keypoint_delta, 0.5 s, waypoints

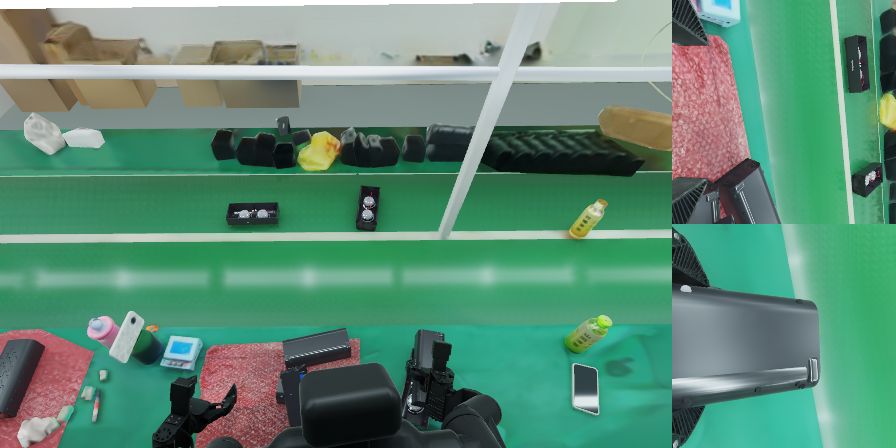R 284 1174 381, 9 80 60, 98 3 -19, 91. L -335 1039 302, 16 59 79, 98 0 -20, 108. Camera 1244, -1 77 64, 100 1 0

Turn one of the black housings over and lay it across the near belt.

R502433501542501491461498507
